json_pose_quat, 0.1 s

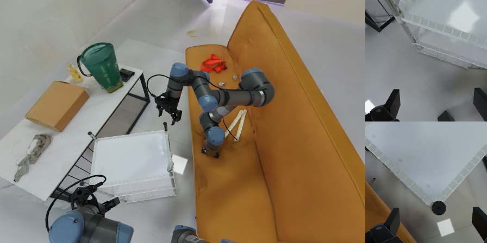R 292 -255 428, 13 40 -91, 95 -31 0, 88. L 363 233 444, 21 -18 -96, -66 -75 -1, 88. Camera 36 181 1231, 18 -49 -85, -94 -34 0
{"right": {"position": [0.292, -0.255, 0.428], "rotation": [0.125, -0.789, -0.576, -0.174], "gripper": 0.088}, "left": {"position": [0.363, 0.233, 0.444], "rotation": [0.047, 0.927, -0.348, 0.133], "gripper": 0.088}}

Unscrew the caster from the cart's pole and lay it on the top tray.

{"right": {"rotation": [0.125, -0.789, -0.575, -0.174]}, "left": {"position": [0.331, 0.151, 0.456], "rotation": [0.044, 0.872, -0.479, 0.088]}}
